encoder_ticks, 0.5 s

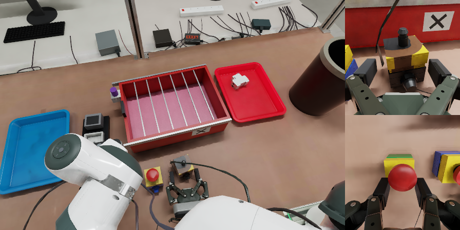R joints -86 -54 139 -73 35 113 53, 284 160 107, 0 -1 -100, -2 -100 1, 45. L joints -90 50 6 -103 88 111 -151, 291 -81 41, 96 -8 -25, -9 -100 -2, 83. Camera 143 -7 790, 47 -10 -88, -22 -98 -1
1074,1437,3628,1215,2443,3339,2646,45,1027,2618,2111,881,3053,3311,327,83

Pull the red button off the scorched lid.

1061,1431,3640,1233,2439,3337,2645,5,1030,2663,2110,920,3054,3317,310,83
